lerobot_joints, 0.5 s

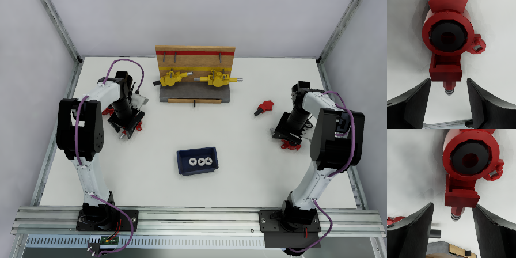R joints -7 107 69 -53 1 114, 340 -319 25, -1 -2 -100, -85 52 0, 54. L joints -5 113 79 -55 1 25, 332 291 27, 1 -1 -100, -49 -87 1, 54. Camera -174 16 938, 50 0 -87, 1 -100 0
{"right_j1.pos": -7.3, "right_j2.pos": 106.7, "right_j3.pos": 68.8, "right_j4.pos": -52.6, "right_j5.pos": 0.7, "right_j6.pos": 114.1, "right_grip.pos": 60, "left_j1.pos": -4.6, "left_j2.pos": 113.1, "left_j3.pos": 78.9, "left_j4.pos": -54.9, "left_j5.pos": 0.9, "left_j6.pos": 24.8, "left_grip.pos": 59}

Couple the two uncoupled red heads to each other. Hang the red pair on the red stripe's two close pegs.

{"right_j1.pos": -7.0, "right_j2.pos": 106.4, "right_j3.pos": 67.1, "right_j4.pos": -51.6, "right_j5.pos": 0.8, "right_j6.pos": 114.2, "right_grip.pos": 59, "left_j1.pos": -4.7, "left_j2.pos": 113.0, "left_j3.pos": 77.5, "left_j4.pos": -53.6, "left_j5.pos": 1.2, "left_j6.pos": 25.5, "left_grip.pos": 59}
